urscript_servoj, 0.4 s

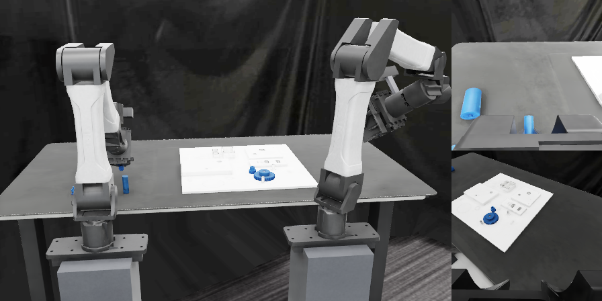R joints -59 95 77 -78 -54 -97, 239 -431 157, 67 46 -58, 57 -82 1, 48. L joints -1 93 30 36 0 0, 399 248 47, 90 0 -44, -1 -100 -1, 12. Camera -843 66 496, 94 -9 -32, -10 -100 0
servoj([-1.0373, 1.6537, 1.3378, -1.3541, -0.9489, -1.6980]) # right
rq_move(91) # right
servoj([-0.0097, 1.6180, 0.5290, 0.6353, -0.0039, 0.0064]) # left
rq_move(213) # left

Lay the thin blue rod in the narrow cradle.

rq_move(89) # right
servoj([-0.2819, 1.7347, 0.7709, 0.5016, -0.2957, -0.1405]) # left
rq_move(255) # left
